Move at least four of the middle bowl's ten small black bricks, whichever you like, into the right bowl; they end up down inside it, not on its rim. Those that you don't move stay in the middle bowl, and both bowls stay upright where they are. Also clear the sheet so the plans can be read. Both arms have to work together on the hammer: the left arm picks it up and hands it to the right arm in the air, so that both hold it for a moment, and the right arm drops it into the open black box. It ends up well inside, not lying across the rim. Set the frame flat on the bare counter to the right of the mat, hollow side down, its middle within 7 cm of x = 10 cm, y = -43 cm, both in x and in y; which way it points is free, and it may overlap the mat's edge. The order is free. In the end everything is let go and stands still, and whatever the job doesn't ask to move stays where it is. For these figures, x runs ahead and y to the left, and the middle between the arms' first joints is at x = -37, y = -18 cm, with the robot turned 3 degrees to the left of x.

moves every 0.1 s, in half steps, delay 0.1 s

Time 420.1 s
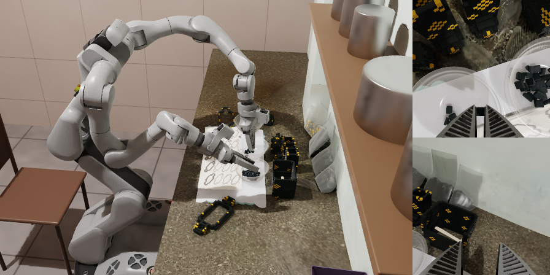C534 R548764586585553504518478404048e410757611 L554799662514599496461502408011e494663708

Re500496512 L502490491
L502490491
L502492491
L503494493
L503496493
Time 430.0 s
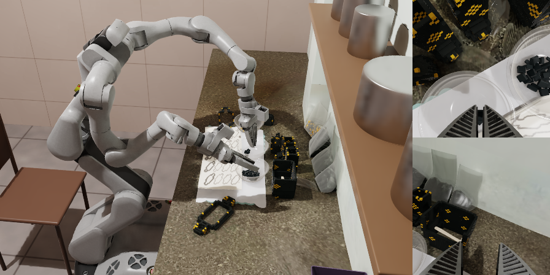C534 R548764586585553504518478404049e410757612 L555797665517598495444505417007e494664714

L499498427496520491500
L495500420496522489500
L494502424496520491500
L492508424494518491500
L493510420494520491500e505524483
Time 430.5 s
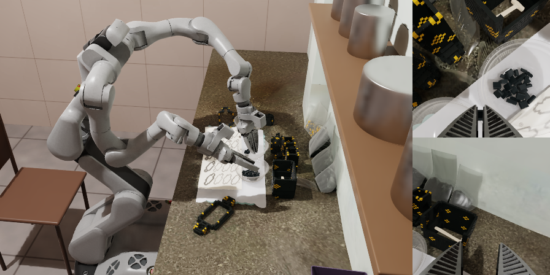C534 R548764586585553504518478404049e410757612 L556796650524596490432510428007e495665710

L490510433497516494500e505524483
L482532448498508498500
L489546449500506500500
L492548447
L491546449
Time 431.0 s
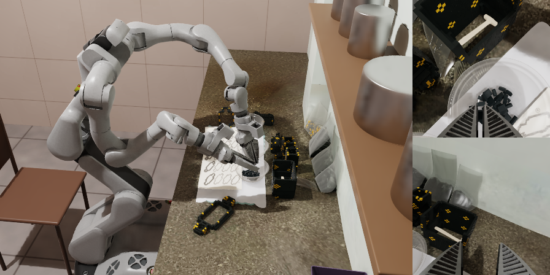C534 R548764586585553504518478404049e410757612 L555802635527595486425512434007e495670704

L492530469498500500522
L494514487498500500522
L497504496500500500512
L498504498
L498504498
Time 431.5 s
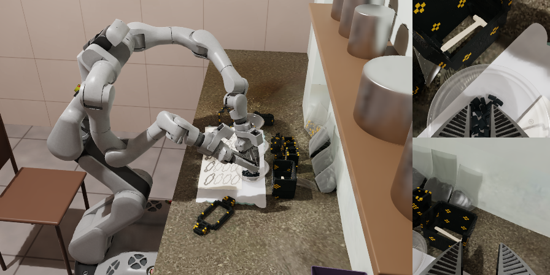C534 R548764586585553504518478404049e410757612 L554806630527595485425511435027e495674698

L498504498
hold
L501484514
L503468530
L507452558500502500500
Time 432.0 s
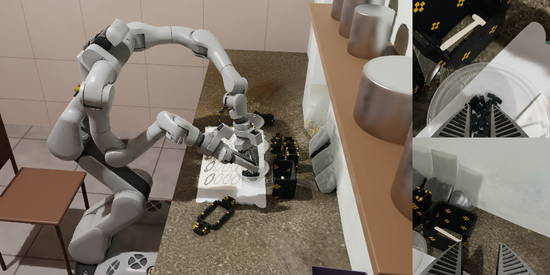C534 R548764586585553504518478404049e410757612 L554805632527595485425511435027e495673700

L504444577502504502500e498464576
L501462585507506505500
L495484582510510508500
L493494572509510506500
L493494570509510506500
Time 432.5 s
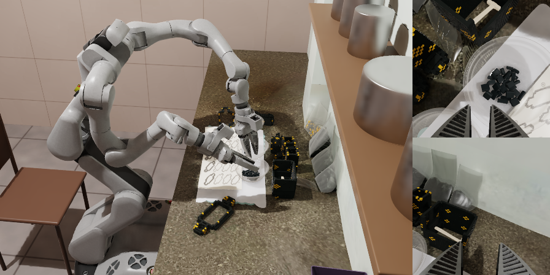C534 R548764586585553504518478404049e410757612 L553797649523597488421511440027e495666713

L491496575510512508500
L493494572508510509500
L492494567507510507500
L493494562507510505500
L493494552507508505500
